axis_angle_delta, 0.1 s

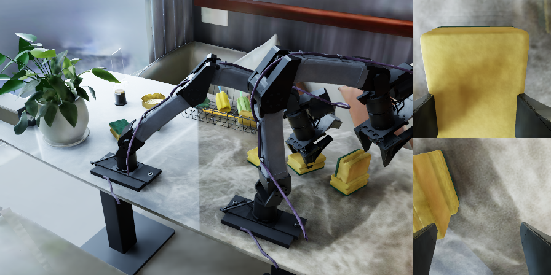R 210 -454 162, 34 -30 -89, -65 -76 0, 72. L 255 -257 48, 37 -30 -88, -61 -79 2, 56. Camera -791 -494 757, 75 42 -52, 48 -87 0

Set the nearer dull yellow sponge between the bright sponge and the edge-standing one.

right rotation: -0.60 0.66 -0.45 0.1; gripper: 7.2
left position: -0.3 0.4 -2.4; rotation: 0.94 0.29 0.20 2.5; gripper: 4.9
